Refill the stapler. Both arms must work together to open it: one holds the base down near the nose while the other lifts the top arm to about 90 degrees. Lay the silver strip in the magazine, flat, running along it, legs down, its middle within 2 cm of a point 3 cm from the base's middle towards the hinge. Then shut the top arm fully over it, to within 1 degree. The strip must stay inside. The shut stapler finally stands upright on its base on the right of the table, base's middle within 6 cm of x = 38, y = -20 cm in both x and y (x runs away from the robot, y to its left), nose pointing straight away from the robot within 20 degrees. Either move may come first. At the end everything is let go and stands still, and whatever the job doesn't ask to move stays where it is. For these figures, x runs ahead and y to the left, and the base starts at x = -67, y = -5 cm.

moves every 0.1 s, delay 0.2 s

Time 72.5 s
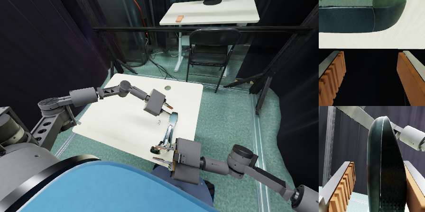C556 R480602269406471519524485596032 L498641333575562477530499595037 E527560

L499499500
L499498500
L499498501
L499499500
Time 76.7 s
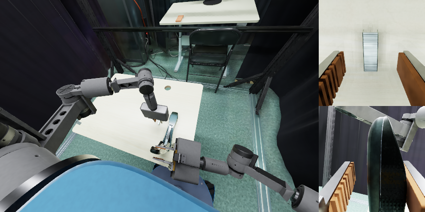C556 R480602269406471519524485596032 L477650322501600499596499471035 E527560

L500505499
L500502500500500500487
L500501500500500500494
L500501500500500500488
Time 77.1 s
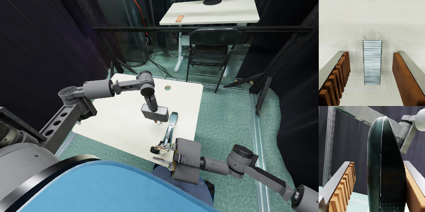C556 R480602269406471519524485596032 L477653322500600500596499471030 E527560

L500501500500500500494
L500500500500500500491
L500500499499500500494
L500501500499500500494
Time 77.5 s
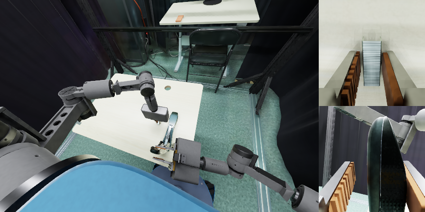C556 R480602269406471519524485596032 L477654322500600500596499471015 E527560

L500501500500500500495
L500500500500500500494
L500500500500500500504
hold
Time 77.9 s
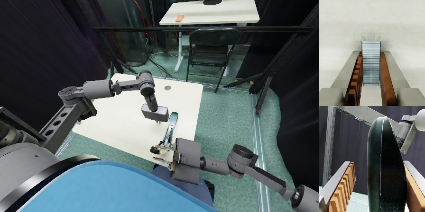C556 R480602269406471519524485596032 L477654322500600499596499471011 E527560

L500495499
L500488500
L500486500
L500486500
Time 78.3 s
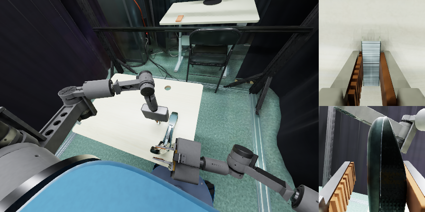C556 R480602269406471519524485596032 L477652322501600500596499471011 E527560

L500486500
L500486500
L500487500
L501486500
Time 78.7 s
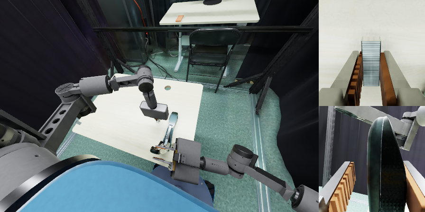C556 R480602269406471519524485596032 L477646322501600500596499471011 E527560

L500486500
L500488500
L500494501
hold
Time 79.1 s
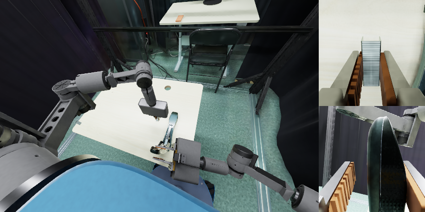C556 R480602269406471519524485596032 L477640322501600500596499471011 E527560

hold
hold
L505500494
L518500479
L531500462500502500500
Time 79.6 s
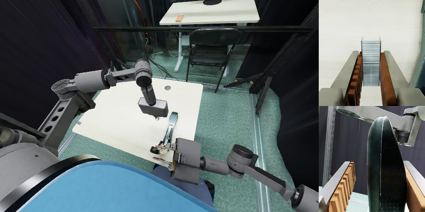C556 R480602269406471519524485596032 L477639322501600500596499471011 E527560

L535499454
L530498455
L519499468
L508500487
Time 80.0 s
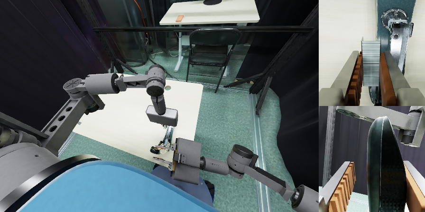C556 R480602269406471519524485596032 L489639307501600499596499471011 E527560

L502500498
hold
hold
hold
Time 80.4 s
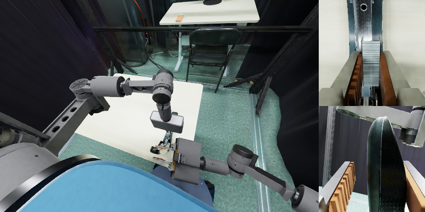C556 R480602269406471519524485596032 L493638301501600499595499469011 E527560

L499502500
L499503500
L499503500
L499503500
L499503500
L499503500
L499503501
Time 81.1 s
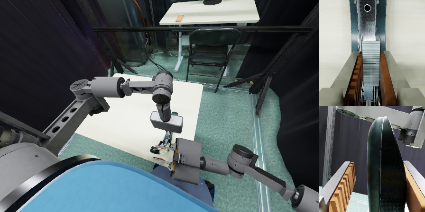C556 R480602269406471519524485596032 L492639301501600499595499470011 E527560

L499503501
L499502500
L500502500
L500503500
